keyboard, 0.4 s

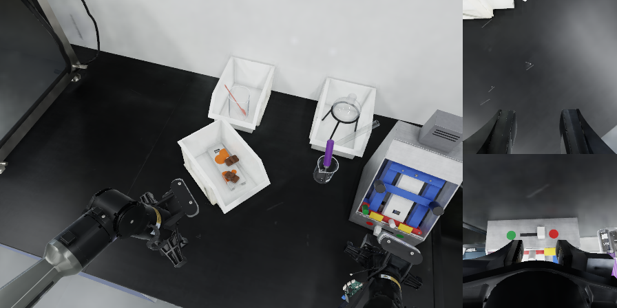R 352 725 206, 37 56 74, -89 -3 46, 37. L -112 647 211, 28 95 16, 52 -1 -85, 29. Camera 790, 0 84 54, 100 -1 0

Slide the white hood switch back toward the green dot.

R> d1 f1
